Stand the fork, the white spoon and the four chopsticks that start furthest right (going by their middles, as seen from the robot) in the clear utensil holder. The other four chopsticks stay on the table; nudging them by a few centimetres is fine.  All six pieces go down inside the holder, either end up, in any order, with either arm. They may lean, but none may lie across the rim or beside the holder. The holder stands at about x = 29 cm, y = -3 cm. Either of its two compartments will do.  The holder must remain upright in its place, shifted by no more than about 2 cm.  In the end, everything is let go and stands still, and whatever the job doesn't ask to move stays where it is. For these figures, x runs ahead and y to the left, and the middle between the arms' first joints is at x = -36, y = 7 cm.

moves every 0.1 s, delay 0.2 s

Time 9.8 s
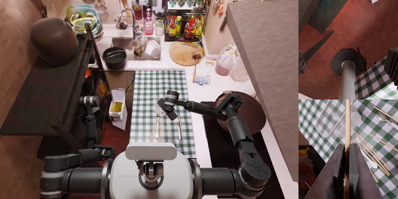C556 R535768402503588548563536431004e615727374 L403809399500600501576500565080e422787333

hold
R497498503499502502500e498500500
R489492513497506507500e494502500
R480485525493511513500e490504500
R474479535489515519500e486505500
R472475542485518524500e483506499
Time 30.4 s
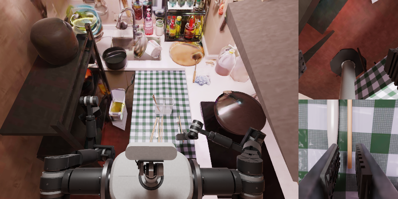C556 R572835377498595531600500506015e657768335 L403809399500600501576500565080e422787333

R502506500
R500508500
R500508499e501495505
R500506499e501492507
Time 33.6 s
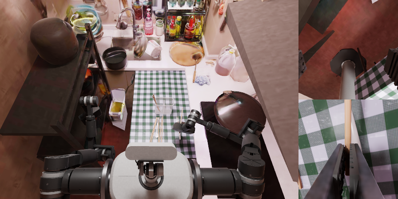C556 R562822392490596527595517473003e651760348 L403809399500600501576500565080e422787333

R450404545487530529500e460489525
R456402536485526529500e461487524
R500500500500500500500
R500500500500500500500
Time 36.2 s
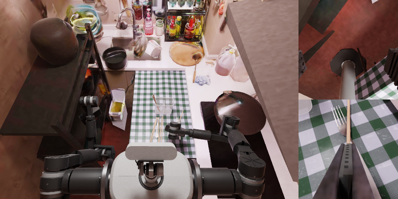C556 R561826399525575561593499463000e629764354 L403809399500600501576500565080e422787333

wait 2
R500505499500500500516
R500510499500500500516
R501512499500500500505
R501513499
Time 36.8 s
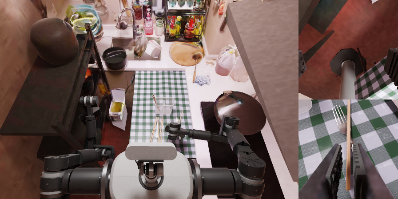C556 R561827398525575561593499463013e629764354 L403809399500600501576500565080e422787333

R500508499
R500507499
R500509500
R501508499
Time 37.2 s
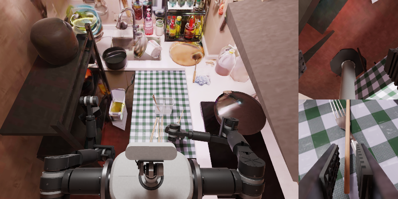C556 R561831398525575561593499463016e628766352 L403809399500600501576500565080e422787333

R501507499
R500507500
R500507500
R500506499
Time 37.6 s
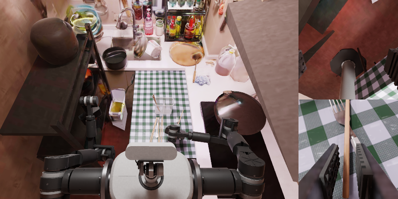C556 R561835398525575561593499463016e628767351 L403809399500600501576500565080e422787333

R500506499
R500506500
R500503500
R500501500500500500495
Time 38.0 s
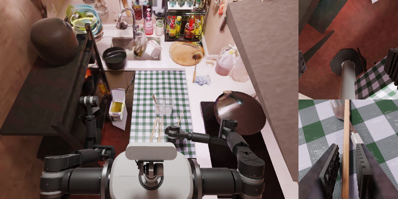C556 R561837398525575561593499463016e628768351 L403809399500600501576500565080e422787333

R500500500500500500495
R500500500500500500494
R500500500500500500494
R500500500500500500495
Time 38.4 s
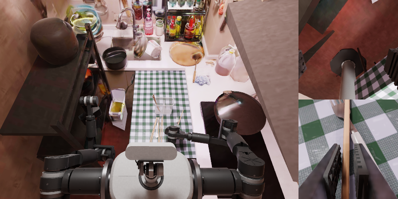C556 R561838398525575561593499463010e628768350 L403809399500600501576500565080e422787333

R500500500500500500495
R500500500500500500496
hold
hold
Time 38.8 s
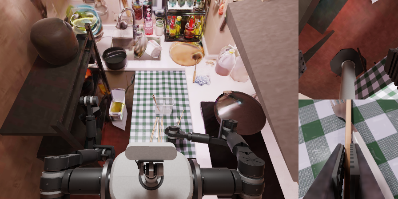C556 R561838398525575561593499463005e628768350 L403809399500600501576500565080e422787333

R500496500500500500505
R500491500
R500488500
R500487501
R500492501
R500498501
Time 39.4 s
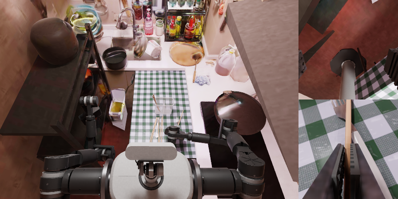C556 R561835397525576561593499463005e628767351 L403809399500600501576500565080e422787333

hold
hold
R499495505500503501500e498497503
R497483519499509505500e494490510
R492466534499517511500e490480518
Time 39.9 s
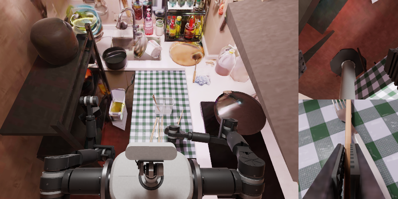C556 R561834397525576561593499463005e627766352 L403809399500600501576500565080e422787333

R487447545498524517500e485471525
R479430549497527521500e481463529
R472415548496528524500e478456530
R465404541495526527500e477451529
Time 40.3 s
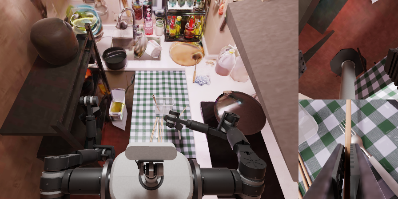C556 R557818411526583549576513437005e623757360 L403809399500600501576500565080e422787333

R462398531494523528500e478449526
R462399521493519527500e480450521
R466407512493514524500e483455516
R473425506495509518500e487465511
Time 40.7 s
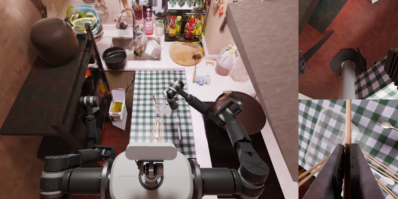C556 R543779425506594533538529412005e615738371 L403809399500600501576500565080e422787333

R484454503497505511500e492479506
R494482501499501504500e497492502
R499496500
hold
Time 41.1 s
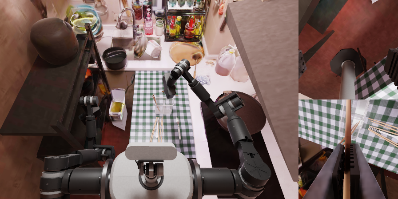C556 R533753428488595528520530407005e610725375 L403809399500600501576500565080e422787333

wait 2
R494499504498502505500e498502500
R480497514492508516500e494506499
R468492526486514528500e490509498
R466488533483517534500e488511498
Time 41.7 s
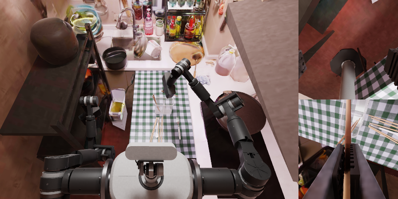C556 R532752428485595526518529406005e609725375 L403809399500600501576500565080e422787333

R473489532483517531500e489511498
R485493523488512520500e493507498
R495499509495505507500e497502499
hold
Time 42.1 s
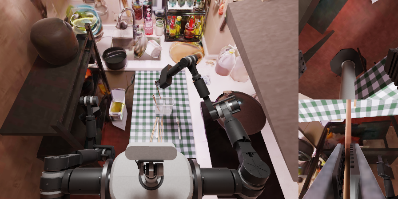C556 R518747442446583514484506401005e605729375 L403809399500600501576500565080e422787333

hold
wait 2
R504525503e505515496
R512582507500500501500e514546484
R521627502e521568473
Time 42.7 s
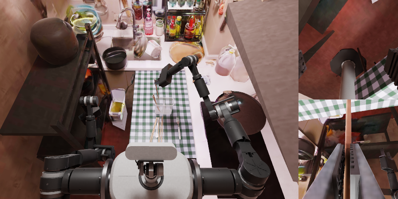C556 R517748444443581513481503402005e605732373 L403809399500600501576500565080e422787333

R521610493e517556474
R511553492e507526487
R503513497
hold
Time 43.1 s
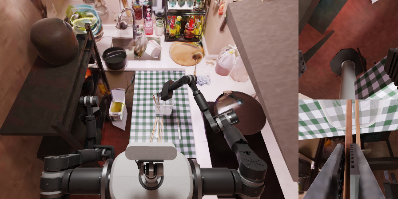C556 R523787443442581512482502402005e610752365 L403809399500600501576500565080e422787333

hold
hold
R500500500500500499515
R500500500500500499515
R500500500500500500505
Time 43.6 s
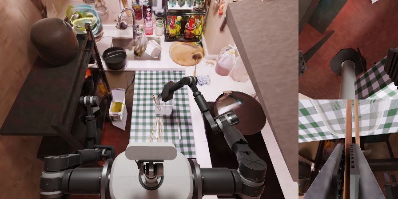C556 R524790443443581512481502402005e611753365 L403809399500600501576500565080e422787333

hold
hold
hold
R504495500
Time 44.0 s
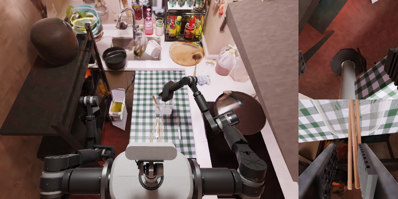C556 R524790443443581512481502402020e611753365 L403809399500600501576500565080e422787333

R508491500
R509490499
R508490497
R505490494
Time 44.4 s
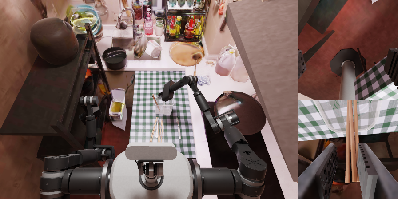C556 R525787442443581512482502402020e612753365 L403809399500600501576500565080e422787333

R502490492
R501491491500500500495
R501491491500500500495
R501490491
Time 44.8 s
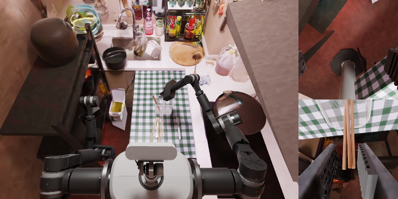C556 R526782440443581512482502402019e615752365 L403809399500600501576500565080e422787333

R501490491
R501491491
R501491490
R501491490
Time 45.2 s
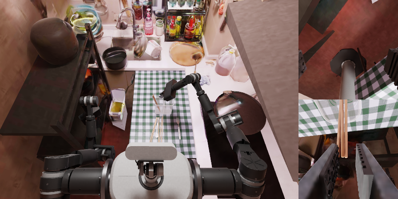C556 R526778437442581513482502402016e616752365 L403809399500600501576500565080e422787333

R501491491
R501495495
hold
hold
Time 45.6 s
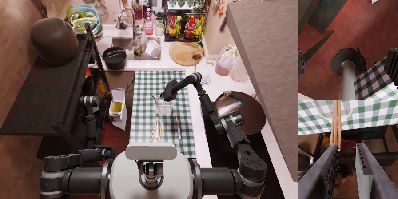C556 R527773433442581513481502402016e618753364 L403809399500600501576500565080e422787333

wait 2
R500505497501498498500e499501499
R498520489502495493500e498504498
R497538479505491487500e496507496
R497553468507485481500e494511493
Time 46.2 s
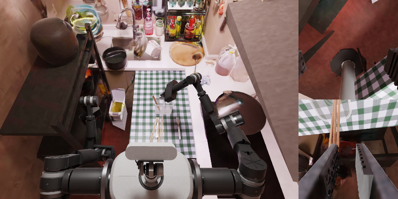C556 R527776431445582512483504401016e618754364 L403809399500600501576500565080e422787333

R499562459509481476500e492513491
R502566454511477473500e491515489
R506565450513473471500e491517488
R508559448514470471500e491517487
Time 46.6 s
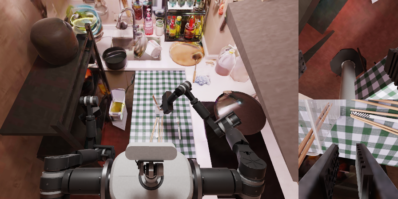C556 R529799418471595514510517402016e616758361 L403809399500600501576500565080e422787333

R508552449515468472500e491517486
R508543452516467473500e491517486
R505532453515467475500e491516486
R501522455515468478500e491514487
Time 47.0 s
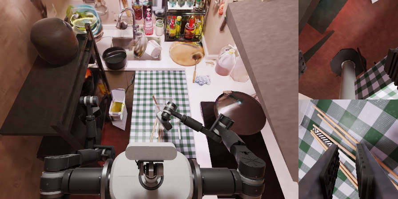C556 R533823398505595531561522424016e613765356 L403809399500600501576500565080e422787333

R497515458515470481500e492512488
R494508462514472484500e493511490
R493503466512476488500e495509491
R494501471510481491500e496507493
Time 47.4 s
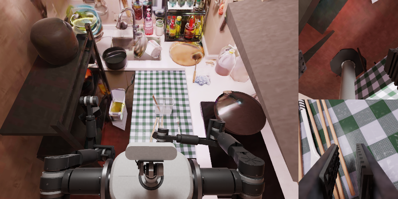C556 R534831381514581557593509464016e610771350 L403809399500600501576500565080e422787333

R494499478507486494500e497505495
R496499486504492497500e498503497
R498500494501497499500e499501499
hold
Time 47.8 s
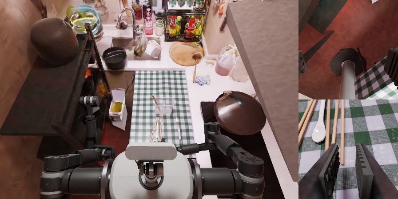C556 R532831371507571570599500490016e608773348 L403809399500600501576500565080e422787333

hold
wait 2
R500506501
R500512501
R501513500
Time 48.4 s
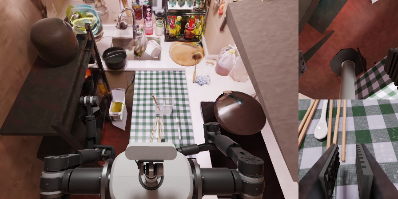C556 R531832370507571570600499491016e608774347 L403809399500600501576500565080e422787333

R500512499
R500512499
R500512499
R501510499
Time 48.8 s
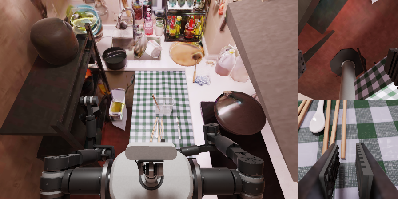C556 R531837370507571570600499492016e608775346 L403809399500600501576500565080e422787333

R501507500
R498502504
R496498507
R496498506
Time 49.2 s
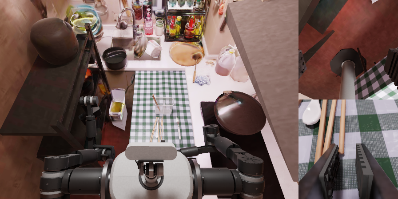C556 R531840370507571570600499492016e608776345 L403809399500600501576500565080e422787333

R496499505
R498498511e500495505
R500500500
R500500500
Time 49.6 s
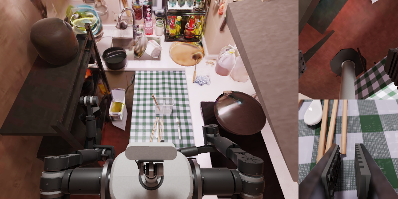C556 R530840370506571570600499492014e607776345 L403809399500600501576500565080e422787333

R496500500
R497499497
R499499498
hold
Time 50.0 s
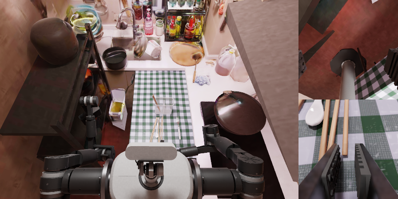C556 R530840371506571570600499492014e607776345 L403809399500600501576500565080e422787333

hold
R498498501500499500507
R497496502500499500507
R500499507
R503502512
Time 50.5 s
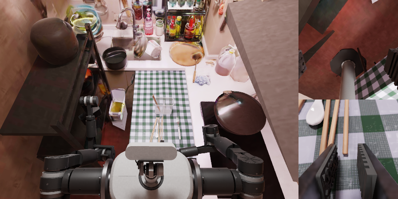C556 R530840370506571570600499492020e607776345 L403809399500600501576500565080e422787333

R503502508
R503500508
R502500510
R502500512
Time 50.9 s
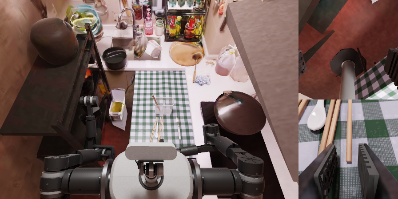C556 R529840372505571570600499493021e607775346 L403809399500600501576500565080e422787333

R502500511
R501500508
R501500507
R501500508
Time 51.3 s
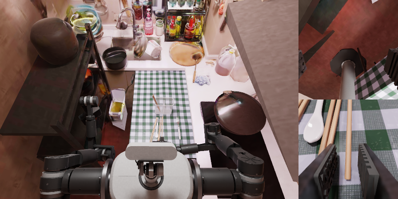C556 R530840377505571570600500493021e609774347 L403809399500600501576500565080e422787333

R501500508
R501500505
R501500502500500500495
R501500501500500500495
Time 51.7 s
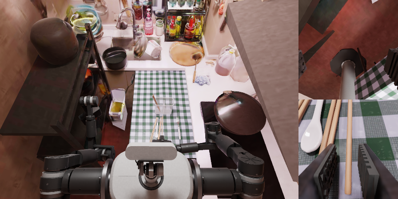C556 R530840379505571570600500493021e609773348 L403809399500600501576500565080e422787333

R500500500500500500491
R500500500500500500492
R500500500500500500494
R500500500500500500495
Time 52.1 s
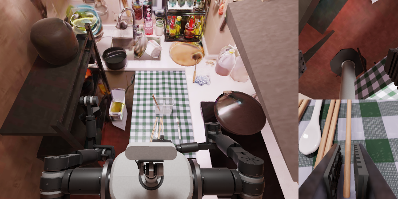C556 R530840380505571570600499493011e609773348 L403809399500600501576500565080e422787333

R500500500500500500495
hold
hold
hold
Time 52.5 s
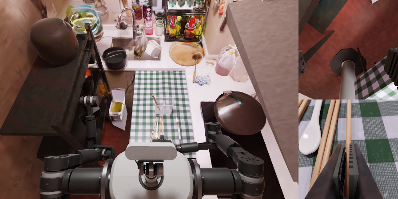C556 R530840380505571570600499493004e609773348 L403809399500600501576500565080e422787333

R500500500500500500505
R498495498
R496490495
R496490496
R497490497
R498488497
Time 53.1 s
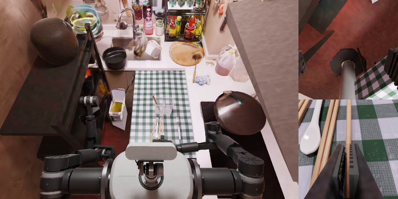C556 R531838379506571570600499493004e609773348 L403809399500600501576500565080e422787333

R499492498
R499497500
hold
hold
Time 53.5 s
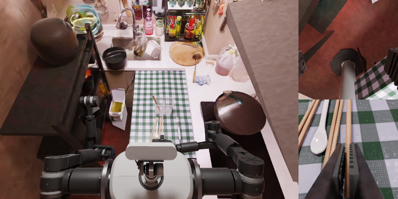C556 R530835378506571570600499493004e608772349 L403809399500600501576500565080e422787333

hold
R500499501499502501500e500499501
R500495503496505504500e501498502
R498488505492509508500e504495505
R496480509489513512500e505492507
R493471512487516516500e507490509
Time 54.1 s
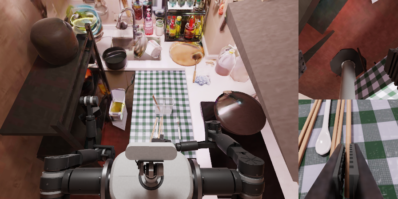C556 R529834378506573568600501490004e608772350 L403809399500600501576500565080e422787333

R490461514486518520500e509488511
R487450516486518522500e510486512
R486439517485517524500e511484513
R486430518486516525500e512483514
